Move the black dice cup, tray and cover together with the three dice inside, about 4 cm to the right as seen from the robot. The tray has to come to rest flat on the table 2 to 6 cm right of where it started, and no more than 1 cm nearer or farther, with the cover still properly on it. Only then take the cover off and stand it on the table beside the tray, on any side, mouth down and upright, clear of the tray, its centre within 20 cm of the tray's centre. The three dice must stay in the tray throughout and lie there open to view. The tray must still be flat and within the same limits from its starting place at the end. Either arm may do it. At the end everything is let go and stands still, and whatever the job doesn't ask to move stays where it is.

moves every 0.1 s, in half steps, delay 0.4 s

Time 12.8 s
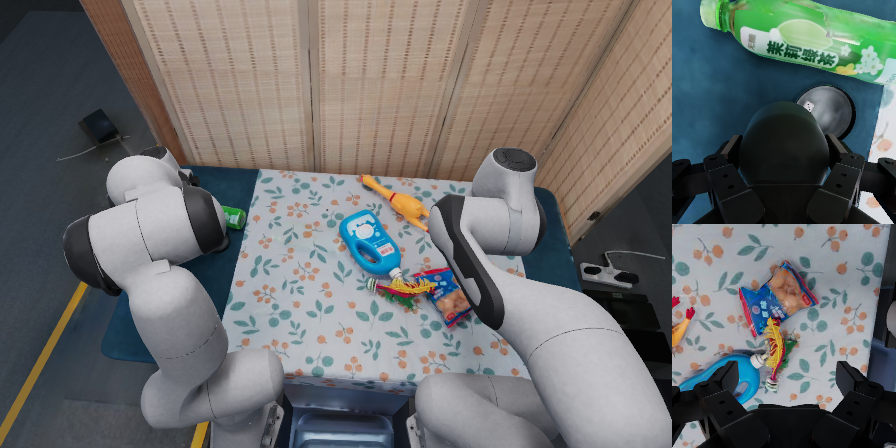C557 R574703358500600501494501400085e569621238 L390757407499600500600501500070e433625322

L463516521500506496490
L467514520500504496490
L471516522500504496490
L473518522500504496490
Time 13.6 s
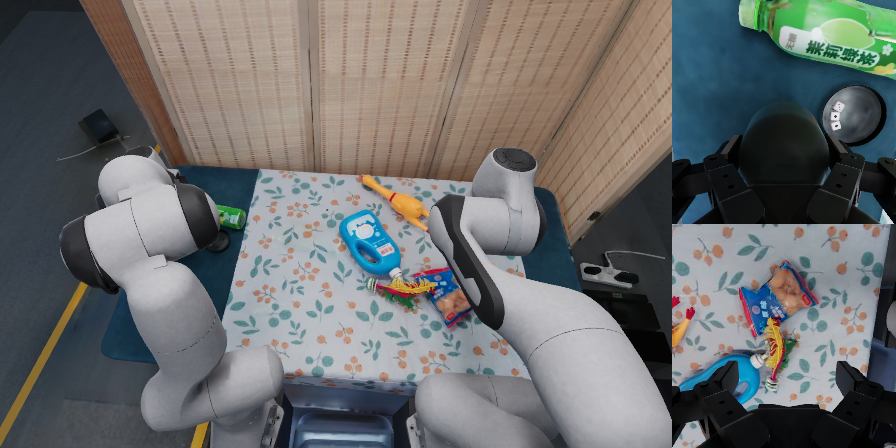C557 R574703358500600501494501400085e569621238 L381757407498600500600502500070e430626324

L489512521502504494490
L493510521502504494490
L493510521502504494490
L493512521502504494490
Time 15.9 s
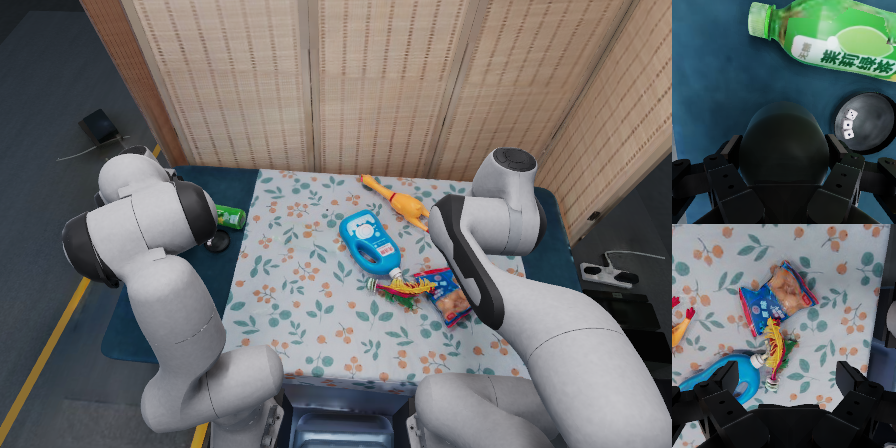C557 R574703358500600501494501400085e569621238 L378760410500600499600500497070e428629328

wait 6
L502518498
L502534498
L500548498
L498556498
L496552500
L496548500
L496540502
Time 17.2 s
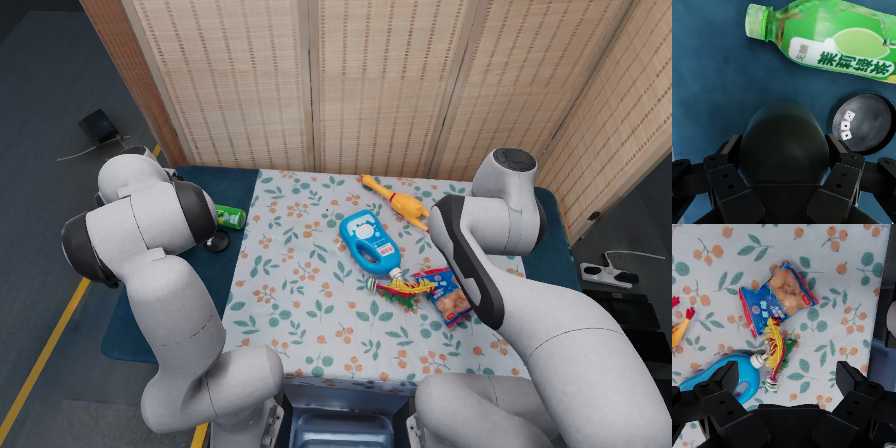C557 R574703358500600501494501400085e569621238 L378760410501600500600499497070e427630328

L496536504
L494534504
L494534504
L494536504
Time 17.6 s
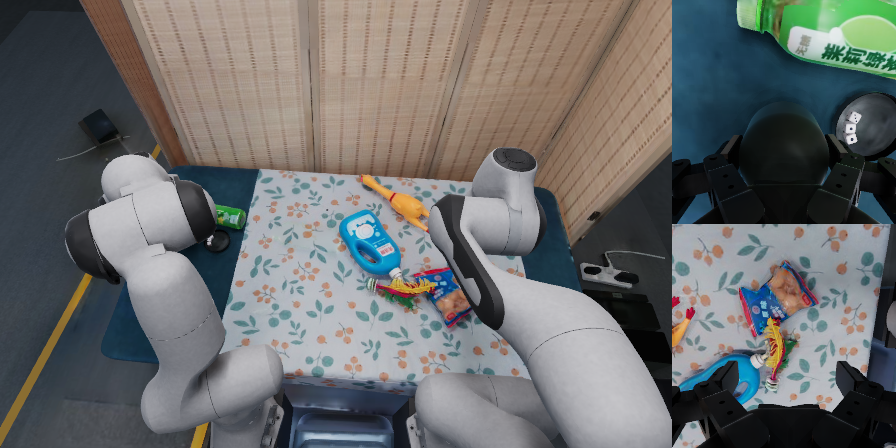C557 R574703358500600501494501400085e569621238 L379766409502600499600498497070e426632331

L494532504
L494528504
L494522506
L494518506
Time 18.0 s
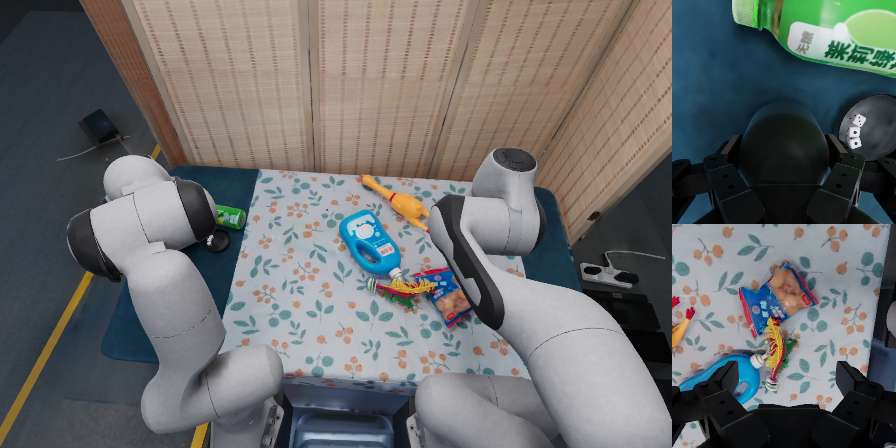C557 R574703358500600501494501400085e569621238 L379769409502600499600498497070e426633332

L494516506
L494516506
L494516506
L494514504
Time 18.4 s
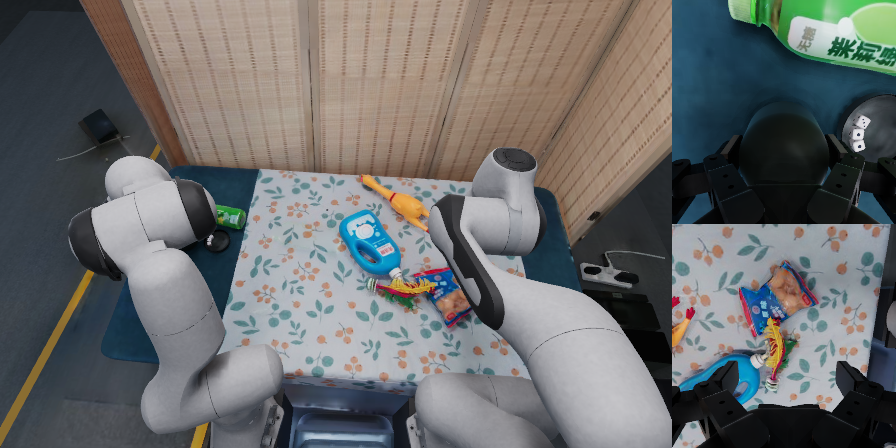C557 R574703358500600501494501400085e569621238 L379770409502600499600498497070e425634333

L496512502
L498506502
hold
hold
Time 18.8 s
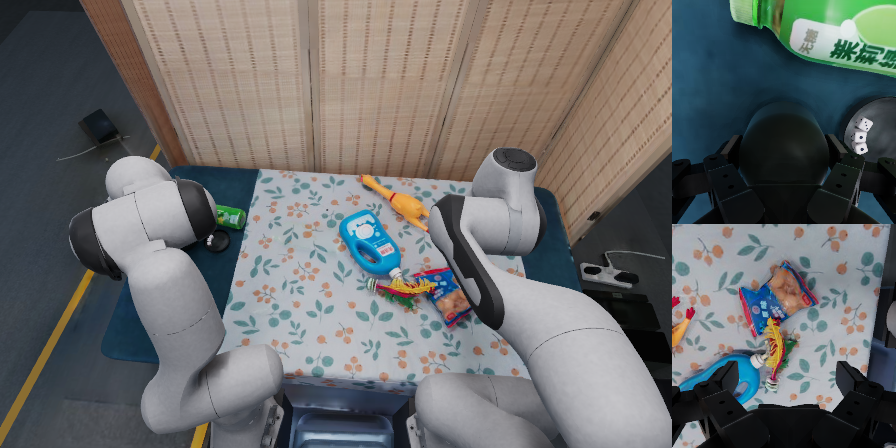C557 R574703358500600501494501400085e569621238 L378771409501600500600499497070e425634333

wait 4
L498502502500500502515
L500502502500500502515
L500502500500500502515
L500502500500500500509
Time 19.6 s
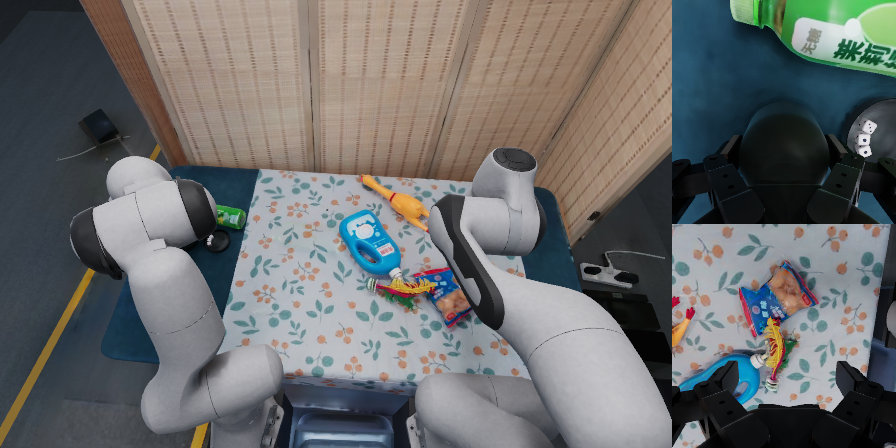C557 R574703358500600501494501400085e569621238 L378772409500600500600500497070e425635334

hold
hold
L500494500
L500494502
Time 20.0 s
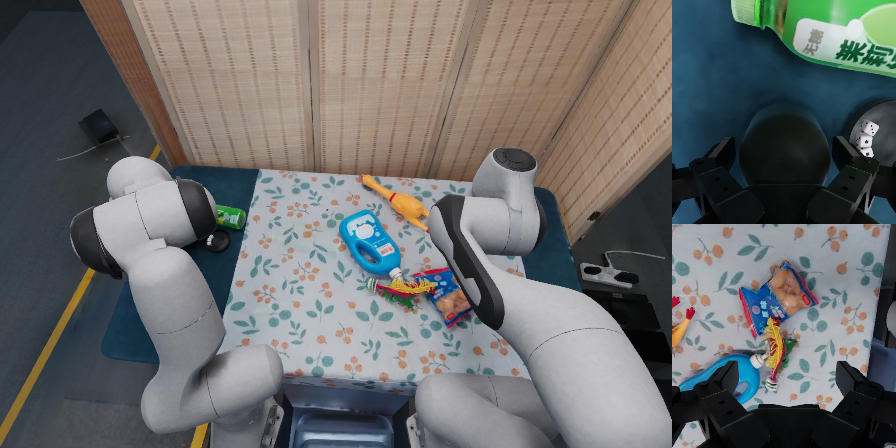C557 R574703358500600501494501400085e569621238 L378773409500600500600500497085e425635334

L500494502
L500494502
L500494500
L500476500
L500456500
L502414500
L504374496
L503344490
L503328484
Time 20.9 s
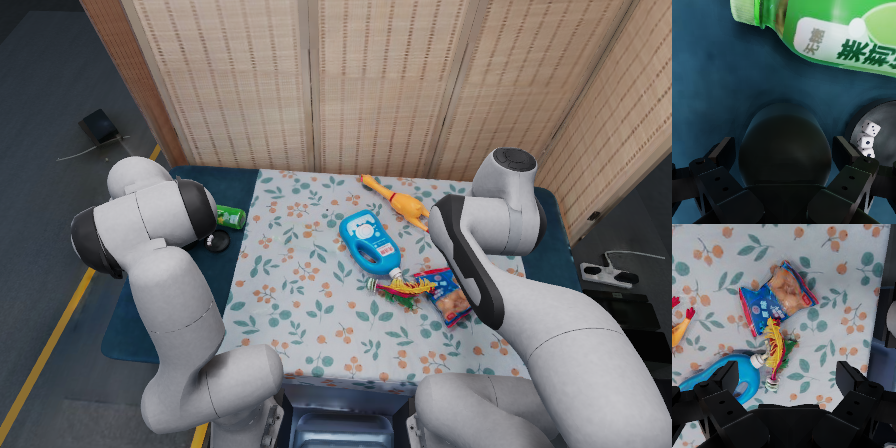C557 R574703358500600501494501400085e569621238 L378772410500600501600500497085e425634333

L502352478
L502384476494500504500
L502432474492498507500
L500470476490498507500
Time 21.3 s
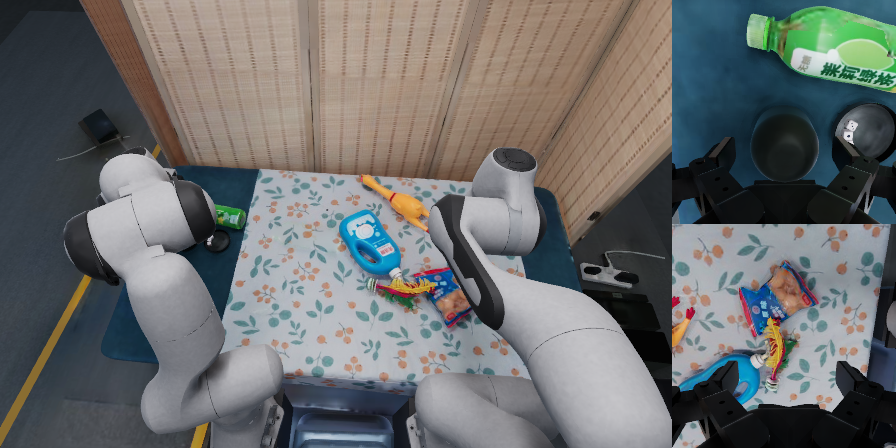C557 R574703358500600501494501400085e569621238 L378759412502600502600498497085e427630328

L498492476490496507500
L498500478490496507500
L496500478490496507500
L496498478490496507500
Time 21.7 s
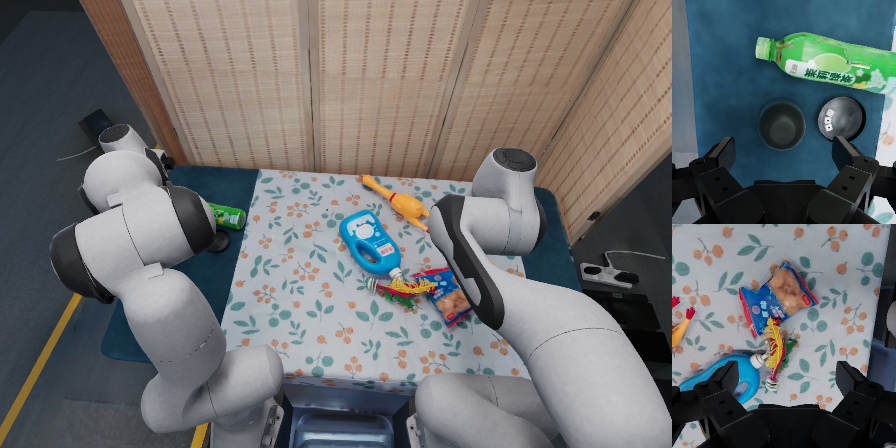C557 R574703358500600501494501400085e569621238 L378741412502600504600498496085e430624320

L496498478490496507500
L496498478492496507500
L496498478492496507500
L496498478492496507500
L496498478492496507500
L496498478492496507500
L499498480492496505500
L501498486494496502500
L503496490
L501496492
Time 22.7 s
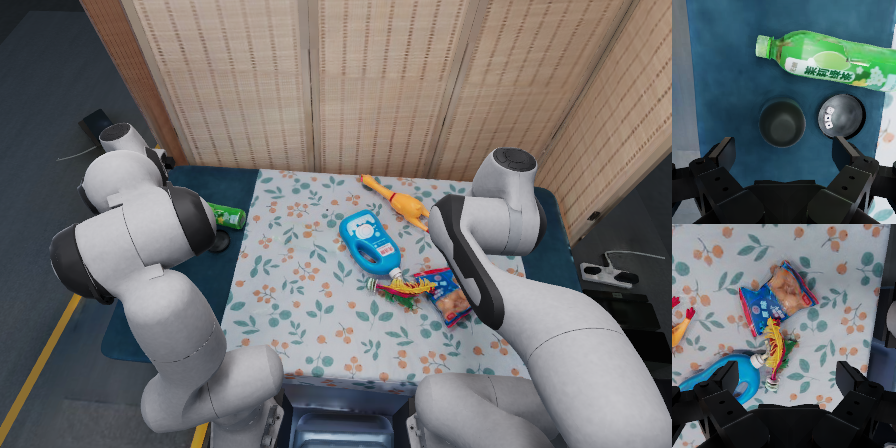C557 R574703358500600501494501400085e569621238 L378741412501600503600499496085e430623319

L502496494
L502496494
L502496494
L502494494
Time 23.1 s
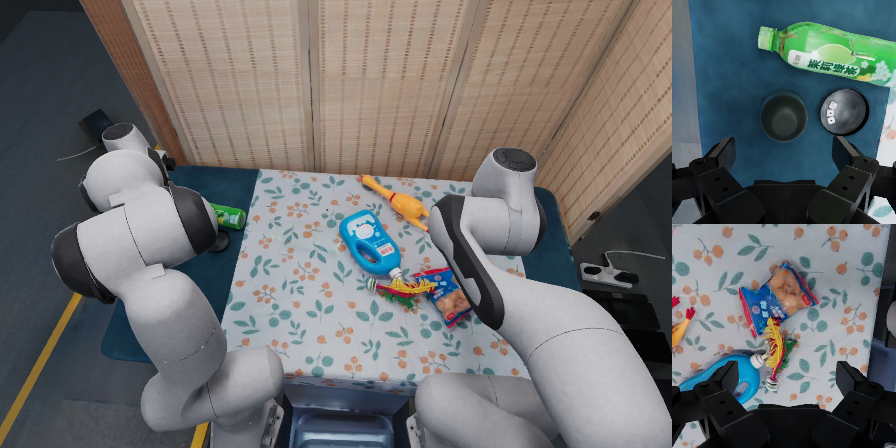C557 R574703358500600501494501400085e569621238 L378742410500600500600500497085e431623320

L502494496
L502494496
L502494496
L502494496
L502494498
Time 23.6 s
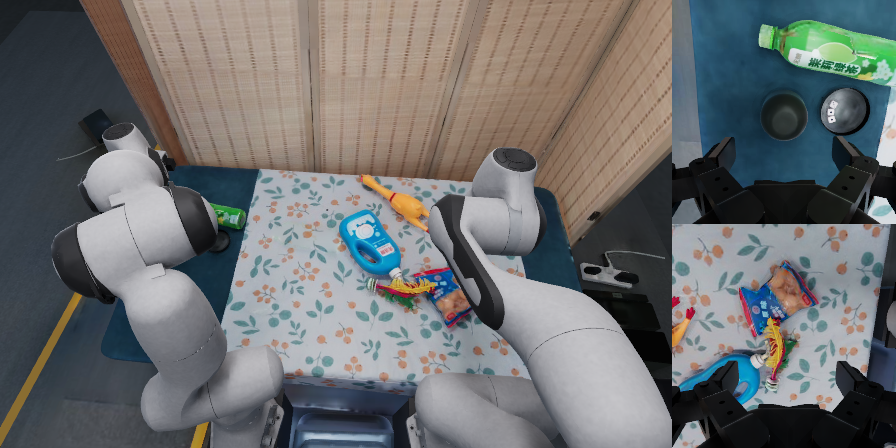C557 R574703358500600501494501400085e569621238 L378742410500600500600500498085e431623320

L502494498
L502496498
L502496498
L502496498
L502498498
L502498498
L502498498
L502498498
L502498498
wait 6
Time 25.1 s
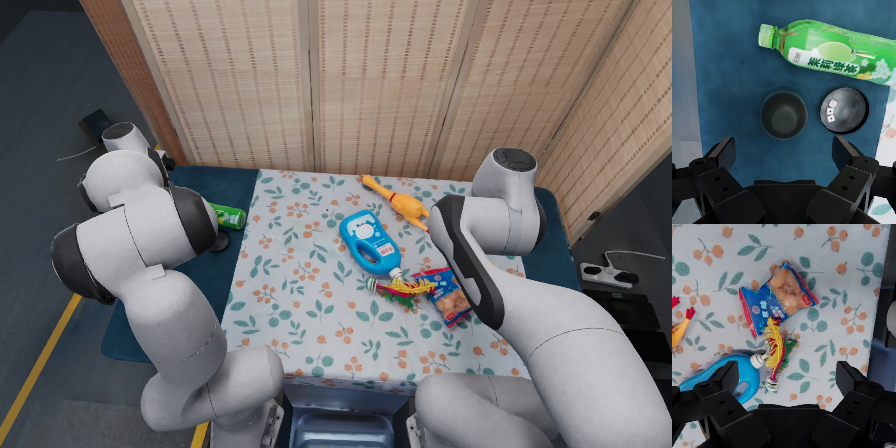C557 R574703358500600501494501400085e569621238 L378741410500600500600500498085e431623319

hold
hold
hold
hold
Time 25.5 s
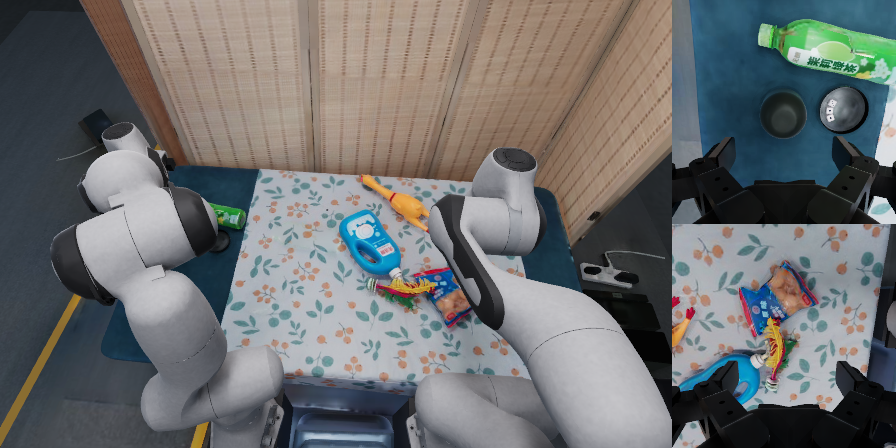C557 R574703358500600501494501400085e569621238 L378741409500600500600500498085e431623319

hold
hold
hold
hold
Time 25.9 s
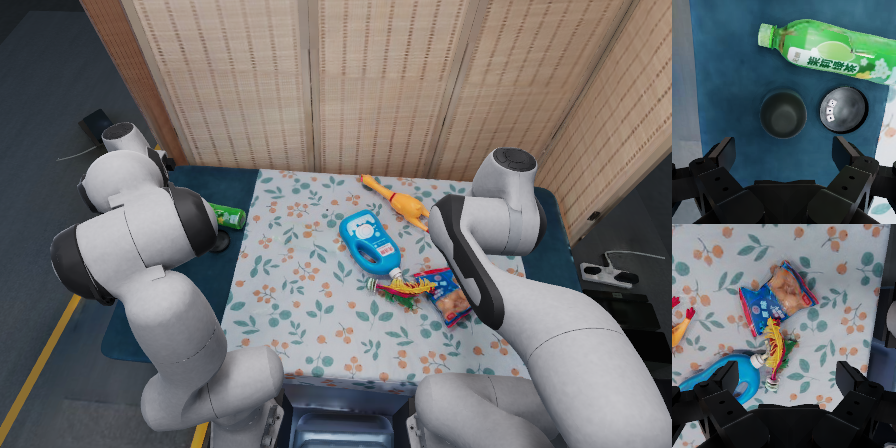C557 R574703358500600501494501400085e569621238 L378741409500600500600500498085e431623319

hold
hold
hold
hold
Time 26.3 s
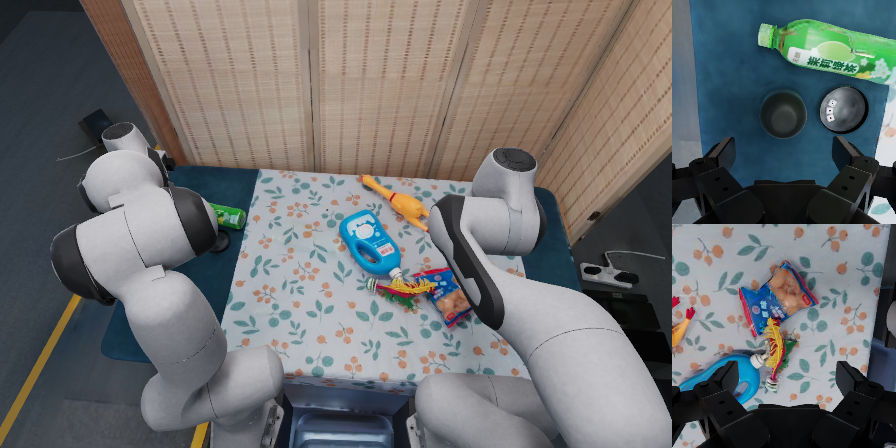C557 R574703358500600501494501400085e569621238 L378741409500600500600500498085e431623319

done
